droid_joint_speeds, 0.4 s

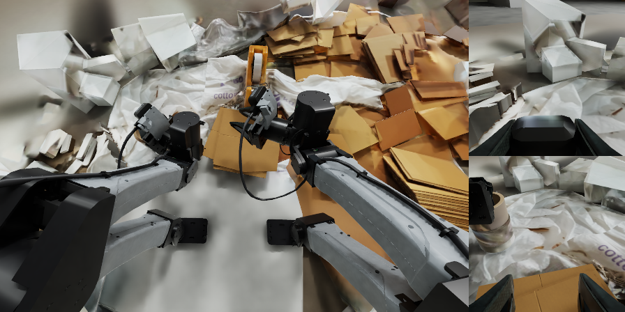R joints 12 71 28 20 -47 -17, 294 0 174, 46 84 -28, 88 -48 -2, 45. L joints -17 83 18 40 -75 -25, 291 271 143, 51 86 -11, 86 -51 2, 40. Camera 54 6 561, 32 1 -95, 2 -100 -1

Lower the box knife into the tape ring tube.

[0.00, 0.00, 0.00, 0.00, 0.00, 0.00, 0.54, 0.00, -0.01, 0.00, -0.02, 0.00, -0.01, 1.00]
